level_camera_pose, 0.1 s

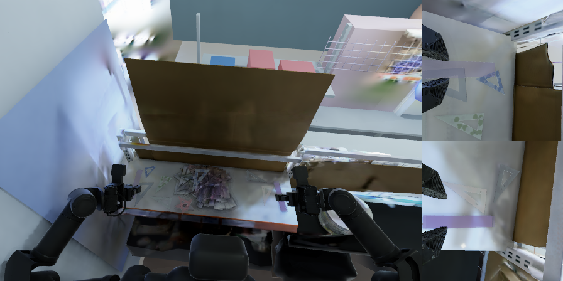R 365 925 466, -4 86 50, 100 0 8, 42. L -344 963 525, 3 77 64, 100 0 -5, 27. Camera 1029, 2 76 65, 100 -3 0
R591731367496586550600500508042 L414741381503577564600500495027

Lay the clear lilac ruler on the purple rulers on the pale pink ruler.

R589730367491586549598500517043 L430736381517577562596501473016
